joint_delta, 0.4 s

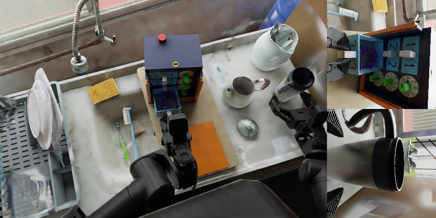R joints 20 -19 -20 -75 -26 -15 15, 393 -546 46, 94 -19 -28, -20 -98 0, 95. L joints -19 15 -68 -106 54 22 73, 394 -84 96, 79 -9 -61, -12 -99 0, 14. Camera 151 12 874, 33 -10 -94, -29 -96 0

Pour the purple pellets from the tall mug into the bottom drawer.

R642506487376460492475499 L493503497517483485471486
